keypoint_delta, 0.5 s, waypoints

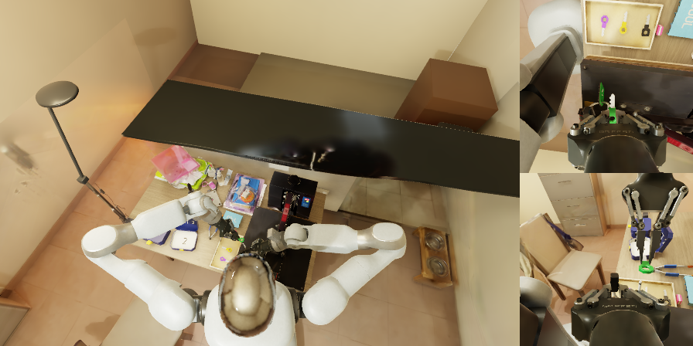R -66 1204 357, -78 62 -5, 6 16 98, 14. L -93 1175 418, 51 84 -20, 23 9 97, 12. Camera 1455, 1 83 56, 100 -1 0

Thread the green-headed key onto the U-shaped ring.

R500500500501502513499498487 L506511494498497486503499509
